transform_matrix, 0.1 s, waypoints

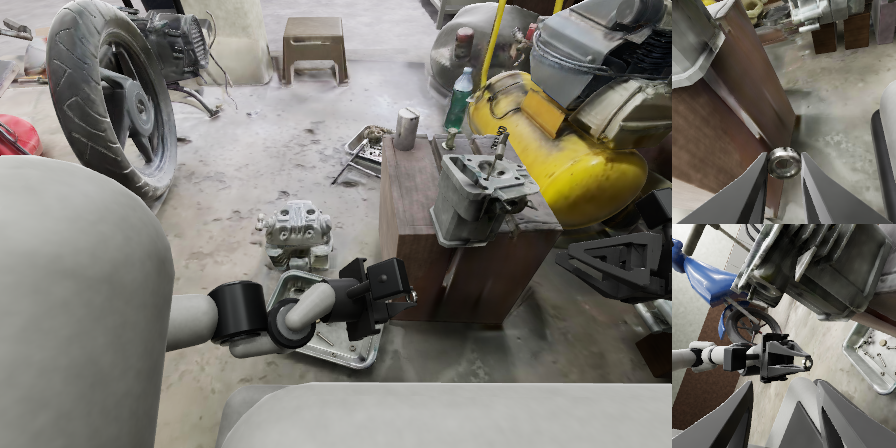R 330 -242 377, 36 93 -8, 37 -22 -90, 39. L 322 -40 286, 25 -89 -37, -94 -15 -30, 21. Base. Camera 66 61 723, 68 1 -73, 1 -100 -1
right matrix: 0.856 0.368 0.363 0.330 -0.298 -0.221 0.928 -0.242 0.422 -0.903 -0.080 0.377; gripper: 0.039
left matrix: -0.215 -0.943 0.254 0.322 -0.423 -0.145 -0.895 -0.040 0.881 -0.300 -0.367 0.286; gripper: 0.021
base: 0.000 0.000 0.000

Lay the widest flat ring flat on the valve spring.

right matrix: 0.867 0.352 0.354 0.301 -0.310 -0.176 0.934 -0.225 0.391 -0.919 -0.044 0.373; gripper: 0.040
left matrix: -0.214 -0.934 0.287 0.309 -0.310 -0.214 -0.926 -0.064 0.926 -0.287 -0.244 0.311; gripper: 0.011
